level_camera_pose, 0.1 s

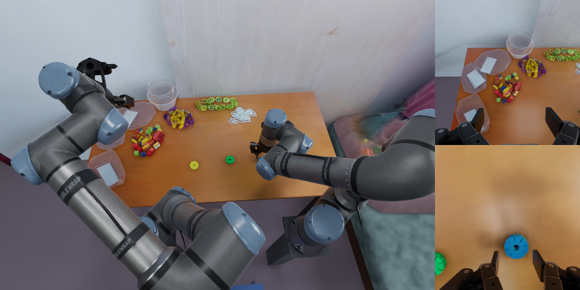R 194 1028 541, -1 100 0, 96 1 -28, 52. L -347 637 528, -4 87 49, 100 1 6, 87. Camera 1079, -2 86 51, 100 2 0
R548757385499600500596501472052 L413659382496587549600501506087

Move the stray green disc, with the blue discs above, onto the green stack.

R549757385500600500596500472052
